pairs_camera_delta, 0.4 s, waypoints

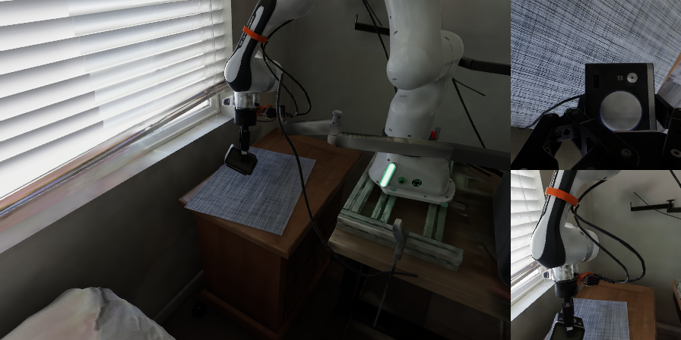R -41 -37 1086, -6 98 20, 6 21 -98, 76. Camera 685, 0 -83 -56

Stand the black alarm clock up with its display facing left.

position x=-7 y=+14 z=-13 rotation rx=+5.4 ry=+21.2 rz=-5.2 grip=-39
